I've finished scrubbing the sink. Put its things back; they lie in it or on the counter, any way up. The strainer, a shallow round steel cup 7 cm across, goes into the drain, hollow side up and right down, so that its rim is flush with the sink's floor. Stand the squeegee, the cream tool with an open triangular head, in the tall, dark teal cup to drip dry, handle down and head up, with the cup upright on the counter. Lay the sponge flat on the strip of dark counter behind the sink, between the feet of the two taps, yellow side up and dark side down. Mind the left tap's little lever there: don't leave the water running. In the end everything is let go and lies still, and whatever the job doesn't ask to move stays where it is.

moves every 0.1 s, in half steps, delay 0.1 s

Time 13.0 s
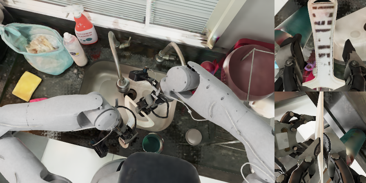C575 R496715287442576472569565533003e584649247 L487731270528594481436534569072e390670268

R513488507511498494498 L492478506
R527476514522496489498 L485454510
R530460517531496490498 L470452527501484494500
R527454517534496491498 L459464536497472490500
R523444512535494492498 L455482534493464488500
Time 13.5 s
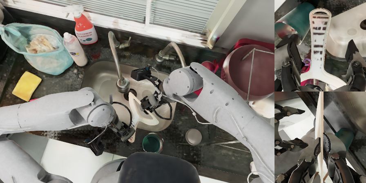C575 R501710289449585485572552546003e586643241 L482723274533593482431537563074e385669262

R518436506537492495498 L458492531491462489500
R516432497536492497498 L457502527491462489505
R515432490533492496498 L459506526491462489505
R516434482530490496498 L458510524490462490508
R518436475526490497498 L456514523490462490505
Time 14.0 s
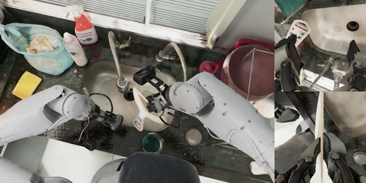C575 R506695288453588507570532564003e592634229 L471723281548587489419548533080e374673247

R519442466522490495498 L456516523488462489508
R521448460519490495498 L456518523488462489505
R521456450518488493498 L455518524490462490508
R522462448516490492498 L455520524490462490506
R517474442512488493498 L455520524490462490508
